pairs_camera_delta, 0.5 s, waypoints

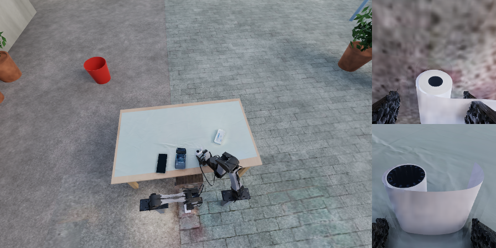R 124 258 1466, -60 -46 66, 78 -53 34, 75. L 21 809 1715, -18 55 82, 17 84 -52, 58. Camera 1910, 0 -53 -85

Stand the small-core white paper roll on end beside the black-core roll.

R: position x=+56 y=-53 z=-83 rotation rx=-1.8 ry=+3.9 rz=+6.5 grip=+1 | L: position x=-9 y=+9 z=+6 rotation rx=-0.2 ry=-0.8 rz=+1.9
